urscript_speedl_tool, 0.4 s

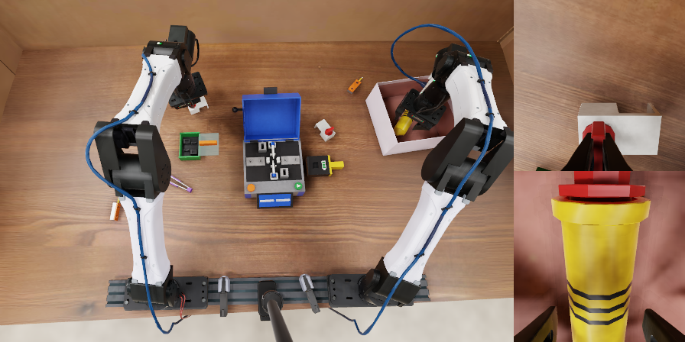R 440 754 396, 0 100 1, 81 0 -58, 56. L -188 727 444, -6 98 17, 92 -1 39, 7. Camera 787, 0 95 31, 100 0 0

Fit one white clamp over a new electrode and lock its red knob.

speedl(in_tool([-0.008, 0.003, -0.092, 0.08, 0.23, 0.00]), a=5) # right
rq_move(105) # right
speedl(in_tool([-0.012, 0.042, -0.207, -0.05, 0.00, 0.15]), a=5) # left
rq_move(255) # left
